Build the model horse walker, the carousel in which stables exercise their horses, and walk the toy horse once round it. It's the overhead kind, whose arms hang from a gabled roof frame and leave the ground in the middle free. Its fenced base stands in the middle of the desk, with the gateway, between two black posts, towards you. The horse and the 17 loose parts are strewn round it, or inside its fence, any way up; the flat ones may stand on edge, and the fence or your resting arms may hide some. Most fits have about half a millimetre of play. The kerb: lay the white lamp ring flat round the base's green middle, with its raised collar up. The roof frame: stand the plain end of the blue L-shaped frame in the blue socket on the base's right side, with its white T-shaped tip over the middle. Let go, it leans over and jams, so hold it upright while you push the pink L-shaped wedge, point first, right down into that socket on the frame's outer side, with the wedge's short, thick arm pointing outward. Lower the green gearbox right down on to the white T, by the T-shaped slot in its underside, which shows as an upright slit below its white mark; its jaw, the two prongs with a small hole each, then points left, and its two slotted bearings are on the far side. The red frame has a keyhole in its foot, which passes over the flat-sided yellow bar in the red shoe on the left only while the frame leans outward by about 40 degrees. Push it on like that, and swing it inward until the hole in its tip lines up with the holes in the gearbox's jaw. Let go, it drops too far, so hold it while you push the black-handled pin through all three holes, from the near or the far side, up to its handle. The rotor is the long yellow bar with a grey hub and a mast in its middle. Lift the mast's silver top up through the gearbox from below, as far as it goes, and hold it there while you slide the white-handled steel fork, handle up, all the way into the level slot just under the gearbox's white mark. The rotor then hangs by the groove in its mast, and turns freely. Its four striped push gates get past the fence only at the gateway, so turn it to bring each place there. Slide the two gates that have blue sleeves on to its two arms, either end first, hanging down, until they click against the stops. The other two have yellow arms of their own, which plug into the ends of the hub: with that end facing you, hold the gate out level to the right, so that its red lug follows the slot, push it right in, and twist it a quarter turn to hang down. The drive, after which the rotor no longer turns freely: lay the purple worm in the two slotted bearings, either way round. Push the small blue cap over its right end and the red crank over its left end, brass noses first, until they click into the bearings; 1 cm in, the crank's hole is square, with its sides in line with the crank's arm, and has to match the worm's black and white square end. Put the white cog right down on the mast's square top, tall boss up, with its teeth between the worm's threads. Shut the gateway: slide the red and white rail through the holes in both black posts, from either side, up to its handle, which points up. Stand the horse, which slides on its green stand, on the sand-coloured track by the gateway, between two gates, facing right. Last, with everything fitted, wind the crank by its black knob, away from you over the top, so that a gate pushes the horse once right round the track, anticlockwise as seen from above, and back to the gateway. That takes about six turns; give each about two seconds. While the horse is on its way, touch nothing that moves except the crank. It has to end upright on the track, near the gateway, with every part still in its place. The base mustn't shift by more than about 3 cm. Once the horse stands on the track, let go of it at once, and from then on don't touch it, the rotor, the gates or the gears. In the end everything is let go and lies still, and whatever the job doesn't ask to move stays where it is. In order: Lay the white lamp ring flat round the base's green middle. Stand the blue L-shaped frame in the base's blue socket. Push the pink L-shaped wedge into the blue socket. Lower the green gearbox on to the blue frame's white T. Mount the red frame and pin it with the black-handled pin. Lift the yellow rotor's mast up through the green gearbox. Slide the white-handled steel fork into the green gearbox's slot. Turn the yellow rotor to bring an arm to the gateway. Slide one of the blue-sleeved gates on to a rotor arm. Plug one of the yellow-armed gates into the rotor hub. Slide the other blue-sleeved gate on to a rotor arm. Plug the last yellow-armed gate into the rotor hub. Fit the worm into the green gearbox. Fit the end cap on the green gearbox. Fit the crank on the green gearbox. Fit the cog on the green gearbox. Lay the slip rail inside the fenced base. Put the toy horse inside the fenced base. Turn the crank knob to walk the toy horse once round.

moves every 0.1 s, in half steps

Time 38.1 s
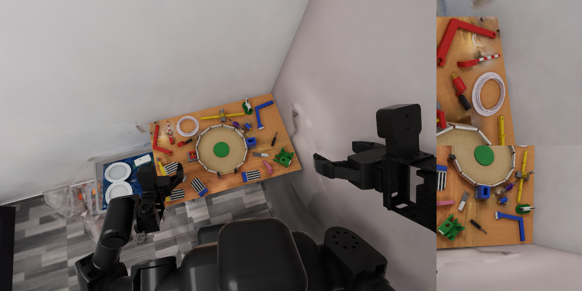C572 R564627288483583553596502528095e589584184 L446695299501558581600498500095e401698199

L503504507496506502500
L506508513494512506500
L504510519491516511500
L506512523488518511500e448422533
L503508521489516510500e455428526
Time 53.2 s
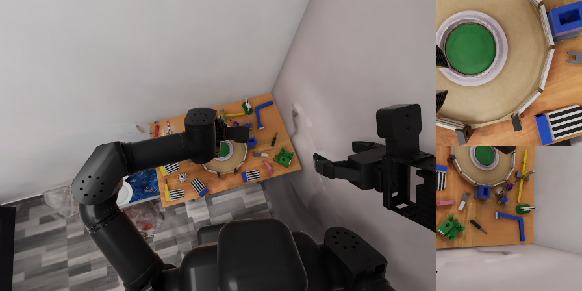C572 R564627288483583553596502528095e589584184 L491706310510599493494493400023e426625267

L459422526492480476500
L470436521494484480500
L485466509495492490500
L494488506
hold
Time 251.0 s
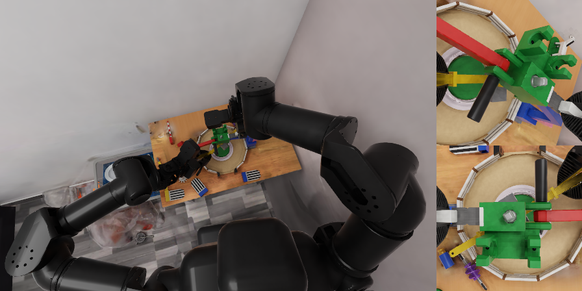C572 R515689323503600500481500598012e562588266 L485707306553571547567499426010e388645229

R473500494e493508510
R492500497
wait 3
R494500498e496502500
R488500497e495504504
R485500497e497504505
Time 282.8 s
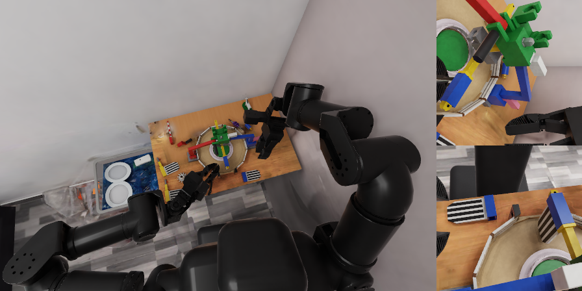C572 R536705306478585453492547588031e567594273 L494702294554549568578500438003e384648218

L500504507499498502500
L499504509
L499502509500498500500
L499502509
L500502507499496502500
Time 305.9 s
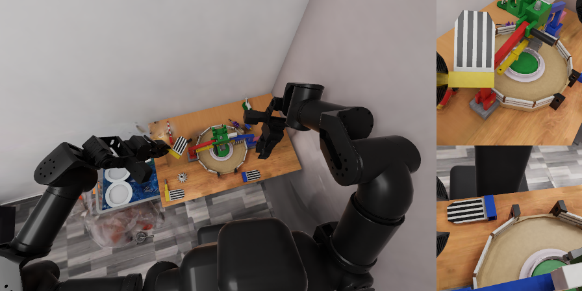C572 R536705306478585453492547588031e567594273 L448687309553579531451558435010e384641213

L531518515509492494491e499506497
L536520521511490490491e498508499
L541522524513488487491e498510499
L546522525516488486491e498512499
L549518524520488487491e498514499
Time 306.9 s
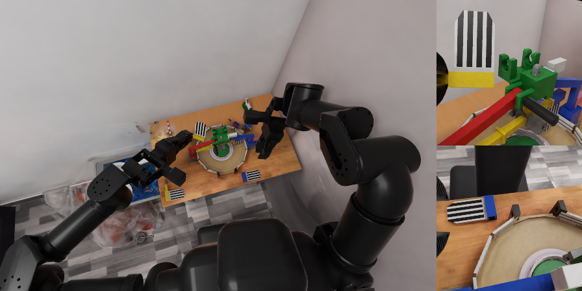C572 R536705306478585453492547588031e567594273 L469687323556541572485590460010e384647211

L538468496531490485491e499512494
L532460492531492485491e499512494
L526454486531494485491e500510493
L521454482529492485491e500508493
L517456480525494487491e500508496
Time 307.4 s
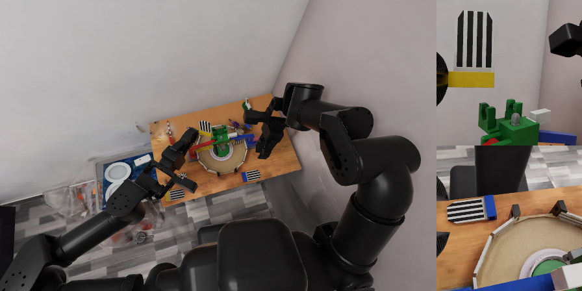C572 R536705306478585453492547588031e567594273 L475675322553510584501599488010e383649210

L516462479521496490491e499506494
L507470485514496493491e500506496
L505484489508498495491e500504496
L500492496e499500497
hold
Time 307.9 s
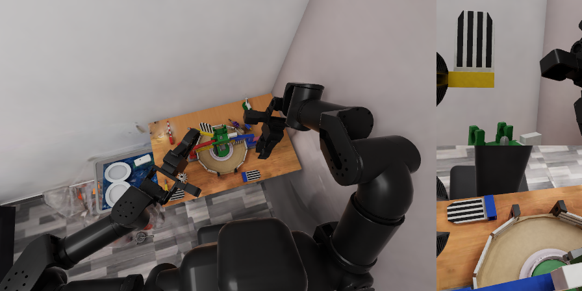C572 R536705306478585453492547588031e567594273 L477670319552500586506600497010e383650209

hold
hold
hold
R464476508507506504500e496486483
R389418514520516513500e494454446
R341368502530520520500e494432413
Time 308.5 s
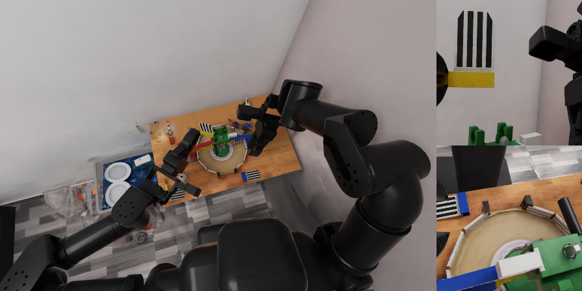C572 R522695308469587463498539592031e567590268 L477669319552499586506600497010e383650209

R371382486524512515500e497442420
R446446484510502507500e499474461
R489490495
hold
hold
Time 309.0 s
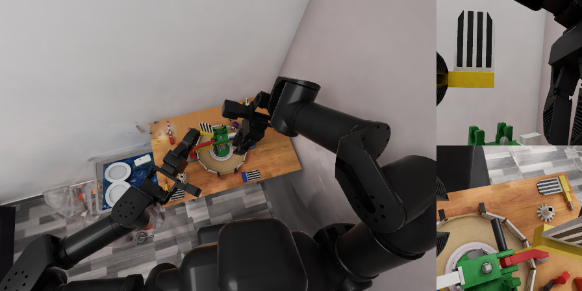C572 R511684306463588470499532595031e566583258 L477669319552499586506600497010e383650209

hold
R490486505505504503500e500494488
R462450518517516514500e506478461
R437404531530528524500e512462427
R429370533538534529500e516456401
R438362526538534529500e517462392
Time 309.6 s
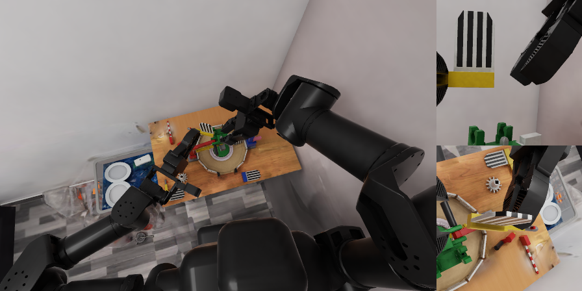C572 R497664313444583500517512598031e568577245 L477669319552499586506600497010e383650209

R455378514531528525500e516472405
R475420505521518516500e511486435
R492468497508508505500e507494471
R499496497
hold
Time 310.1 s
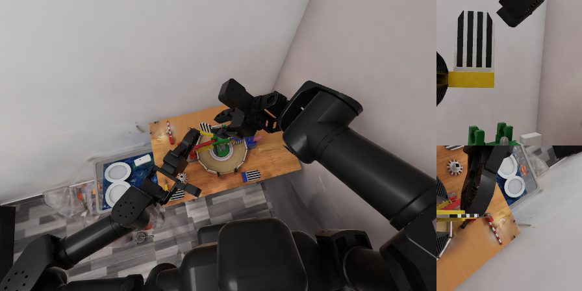C572 R493650315437576517528502596031e570574234 L477669319552499586506600497010e383650209

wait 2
R482520505e489504517
R447556516503498499500e465512547
R438570515e458516554
R466542502e478510531
R490510501
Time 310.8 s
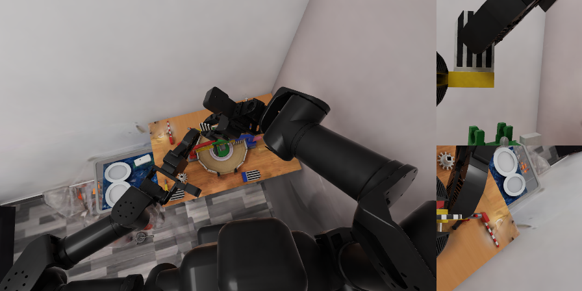C572 R484660317437576517527501596031e565576241 L477669319552499586506600497010e383650209

hold
hold
hold
R500500500500500500469
R500500500500500500469
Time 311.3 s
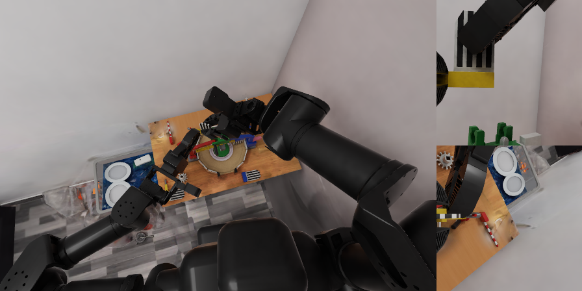C572 R484660317437576517527501596013e565576241 L477669319552499586506600497010e383650209

R500500500500500500478
hold
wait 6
L501500498500500500514
L501500498500500500512
L500500500500502500510
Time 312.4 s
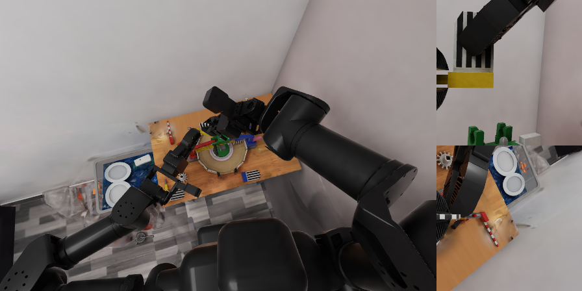C572 R484660317437576518528501596004e565576241 L477669319552499585506600498019e383650209

hold
L495502504
hold
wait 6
L491500487e499512476
L474498462e502538423
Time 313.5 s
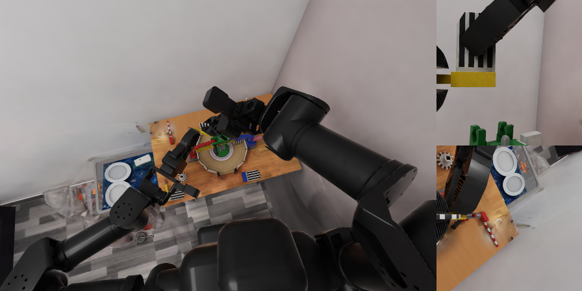C572 R484660317437576518528500596004e565576241 L475669317552500585505600498021e383652205

L464498441e511554383
L470502450e516548401
L489500476e509524456
L502498494
L504498498
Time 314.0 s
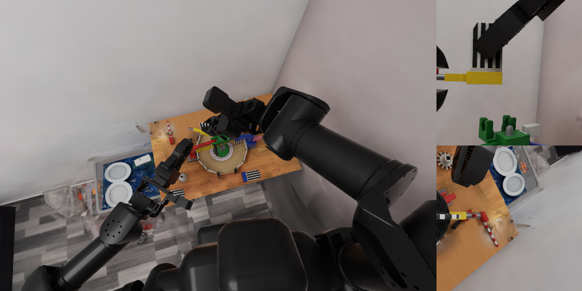C572 R484660317437576518528501596004e564576242 L471670310552499585505600497021e385659190

L504498498
L504498498
L504498498
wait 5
R498502499497500501497e500502504
R496508500488500500497e499506521
R493516503476500501497e495516544
R489520502465498503497e492524564
R489522502456498505497e492534578
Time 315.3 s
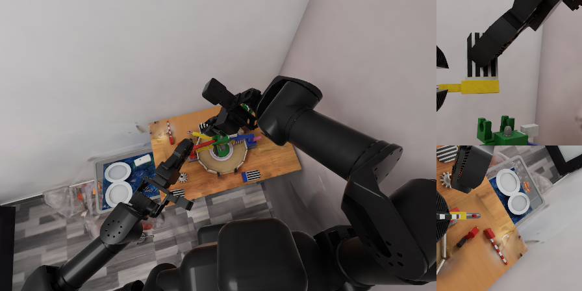C572 R483663316437578504526517595004e564578249 L471669309552499585505600497021e385659190

R486520503448500507497e493546588
R485516505443502511497e491556594
R485510505440504516497e491566592
R490504508439506518497e493574588
R491498513439508518497e493578581
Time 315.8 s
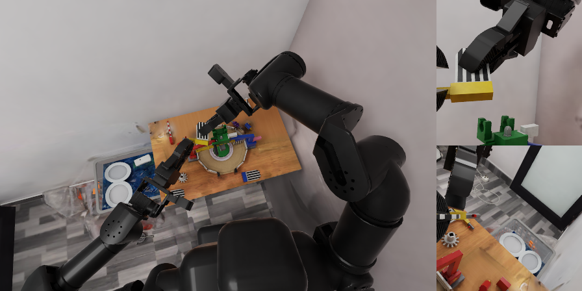C572 R480666316428559463522570568004e561595273 L471669309552499585506600498021e385659190

R494492517443510518497e495578571
R494490517450510518497e496572557
R497488519460510517497e498562544
R500492519470508514497e499550531
R501496513480506509497e500532519
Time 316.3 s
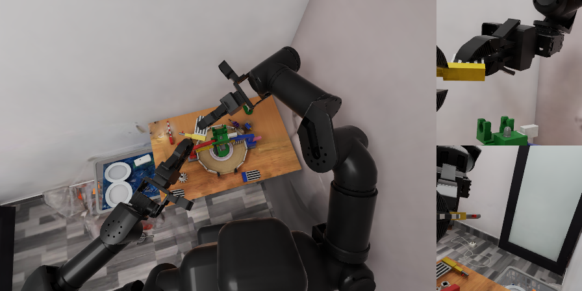C572 R479663319418532452515592536004e560610285 L471669309552499585506600498021e385659190

R500500507493502503497e500514507
hold
hold
hold
hold
L498512503500498504500
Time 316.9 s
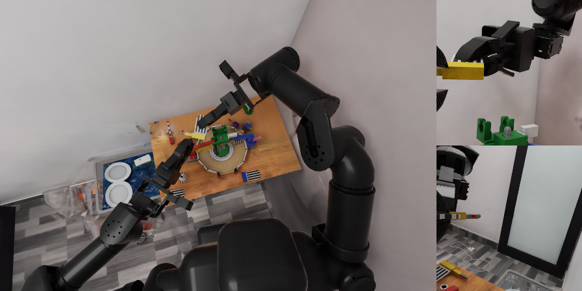C572 R479663320418530451514593534004e560612286 L471670310552499585505600498021e385659190

L498524506501496510500
L501526503501496510500
L507526500502498508500
L512526500503500509500
L514528500503500509500
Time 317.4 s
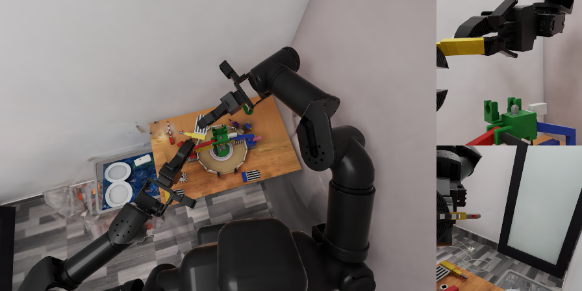C572 R479663320418530452514593534004e560612286 L471676311549502587495600500021e384658195

L513528501503500509500
L514528500503500509500
L521518497507500507509
L529510492509500501509
L533508490510500499507
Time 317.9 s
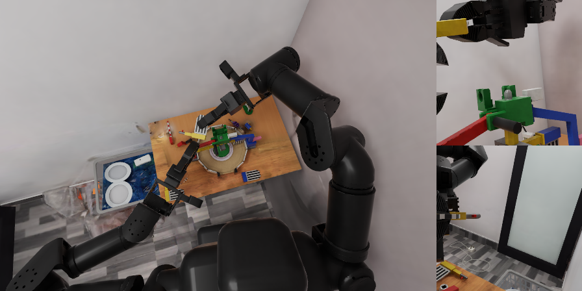C572 R479663320418530452514593534004e560612286 L476680311548499588490599507028e384655206

L533510490509500501500
L534510488509502501500
L531508489510502499500
L532494483514498490500
L538476474520494480500
